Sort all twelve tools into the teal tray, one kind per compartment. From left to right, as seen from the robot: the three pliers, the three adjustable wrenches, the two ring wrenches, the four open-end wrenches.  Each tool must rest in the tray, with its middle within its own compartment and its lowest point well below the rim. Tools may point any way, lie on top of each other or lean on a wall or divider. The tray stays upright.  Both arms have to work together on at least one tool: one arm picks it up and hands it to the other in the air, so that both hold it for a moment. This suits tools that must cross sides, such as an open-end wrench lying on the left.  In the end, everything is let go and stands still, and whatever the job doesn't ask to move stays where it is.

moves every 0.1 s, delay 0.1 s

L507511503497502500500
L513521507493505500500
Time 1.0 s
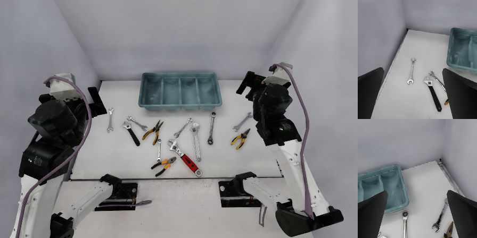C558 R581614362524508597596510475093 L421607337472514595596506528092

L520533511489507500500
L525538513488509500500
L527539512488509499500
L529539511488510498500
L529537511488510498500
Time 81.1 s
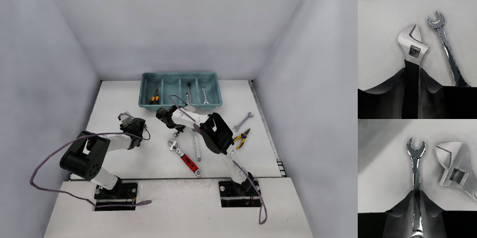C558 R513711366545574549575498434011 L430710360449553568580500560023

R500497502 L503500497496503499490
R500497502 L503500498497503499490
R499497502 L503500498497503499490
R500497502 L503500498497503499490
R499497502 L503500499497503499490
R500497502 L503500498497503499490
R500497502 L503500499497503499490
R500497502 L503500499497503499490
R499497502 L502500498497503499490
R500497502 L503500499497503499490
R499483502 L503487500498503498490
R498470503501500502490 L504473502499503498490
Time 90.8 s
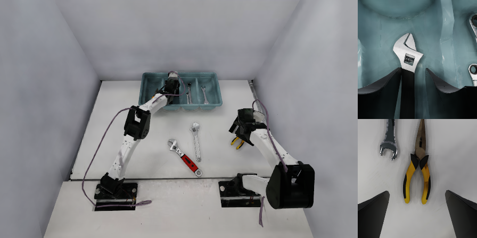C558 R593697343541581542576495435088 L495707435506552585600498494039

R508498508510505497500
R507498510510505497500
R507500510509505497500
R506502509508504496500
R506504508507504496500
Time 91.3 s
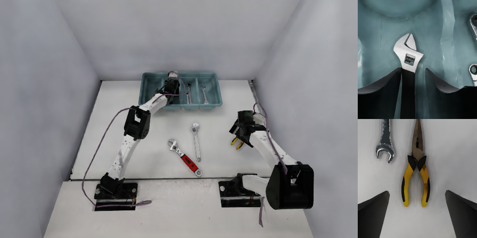C558 R594699342542580543574497432088 L495706435506552585600498494039

R506503508507504496500
R506501508507503497500
R505498509507503497500
R505497509507502497500
R504497508506502497500
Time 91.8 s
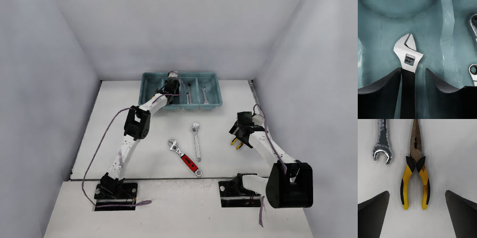C558 R594701342543579542572497431088 L495706435506552585600498494039

R505497508506501497500
R504497508506501497500
R504497508506501496500
R504497507506501496500
R504497507506501497500
R505497507506502497500
R505497507506502497500
R504497507506501497500
R504497507506501497500
R504497507506501497500
R504496507506501497500 L500486498501500500500
R504496508506501497500 L500472496503499500500
R504496507505501497500 L500450493505499500500
R503495507505501497500 L500428490507499500500
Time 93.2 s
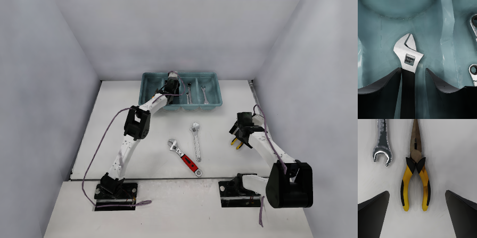C558 R594701343544579543572498431088 L495706435506552585600498494039

R503496507505501497500 L502412479508499500511
R503496507505501497500 L501425480507499500511
R504496507505501497500 L506433470505498501508
R503496506505501498500 L512459462
R503496506504501498500 L515481452497497503500
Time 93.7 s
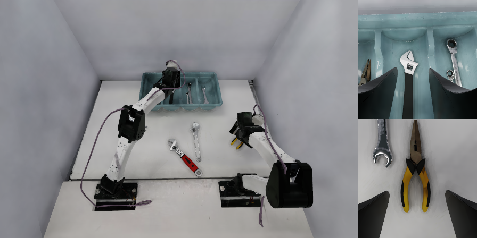C558 R595701343545578543572498430088 L496679432507542591600496494050

R503496506504501498500 L516489448495497503500
R503496506504501498500 L516489448496496502500
R502496506504501498500 L514487448497495501500
R502496506504501498500 L510489449497494500500
R502496506504500498500 L510490449497493500500
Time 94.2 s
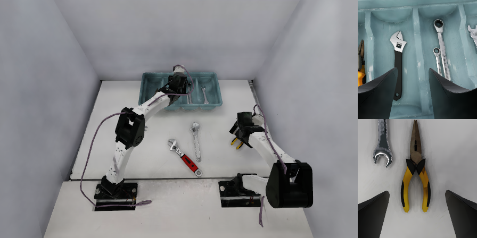C558 R595701343545578543572498430088 L505678415506547588600500493050

R503496506504501498500 L510492448497493500500
R503496506504501498500 L510494449497493500500
R502496506504500498500 L509497447497493500500
R502496506504500498500 L508498447498493500500
R502496506504500498500 L506499449498493501500
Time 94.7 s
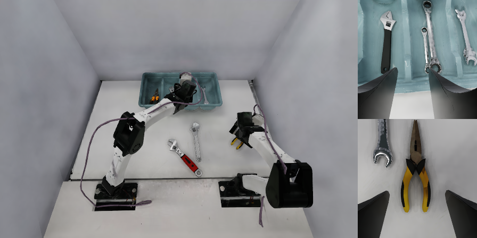C558 R595701343545578543572498430088 L513678398505549587600500495050

R502496506504500498500 L506501449499493501500
R502496506504500498500 L506502450499492501500
R502497505504501498500 L504505450499492501500
R503497504503501498500 L504506450500492501500
R502498502 L502508450500492502500
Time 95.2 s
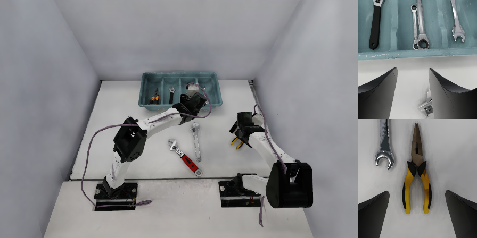C558 R595700344545577545571499430088 L520680384503550586600500497050

R501498501 L501507452501492502500
L501507453501492502500
L500508452502492502500
L499509454502492502500
L498512453502492503500
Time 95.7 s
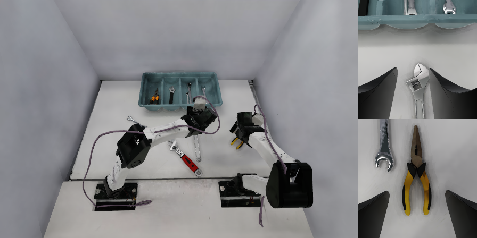C558 R596700344546576545571499430088 L528684367501550586600499499050

L498513454502492503500
L497516456502492504500
L491515469501492505500
L489522478501493506500
L487525485502493506500
